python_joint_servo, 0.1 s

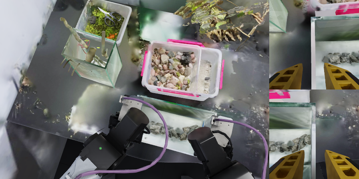R joints 29 51 39 -56 23 38, 199 -195 131, 50 -18 -85, -26 -96 5, 34. L joints -42 75 50 -35 -13 -24, 260 46 130, 52 -16 -84, -26 -97 2, 33. Camera 148 -6 863, 27 6 -96, 1 -100 -6
right.servo_j([0.504, 0.882, 0.680, -0.972, 0.405, 0.668])
right.gripper.move(0.034)
left.servo_j([-0.729, 1.305, 0.869, -0.604, -0.234, -0.413])
left.gripper.move(0.033)

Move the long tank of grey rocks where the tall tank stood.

right.servo_j([0.509, 0.859, 0.672, -0.934, 0.390, 0.670])
left.servo_j([-0.734, 1.316, 0.880, -0.607, -0.259, -0.407])
